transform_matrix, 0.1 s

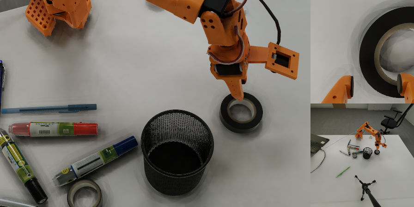R 216 239 43, 25 30 -92, 86 -50 7, 25. Camera 477 33 581, -44 12 -89, 27 96 0
matrix: 0.437 0.864 0.252 0.216 0.813 -0.499 0.300 0.239 0.385 0.074 -0.920 0.043; gripper: 0.025

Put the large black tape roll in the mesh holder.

matrix: 0.437 0.864 0.250 0.220 0.815 -0.498 0.296 0.244 0.381 0.075 -0.922 0.021; gripper: 0.024
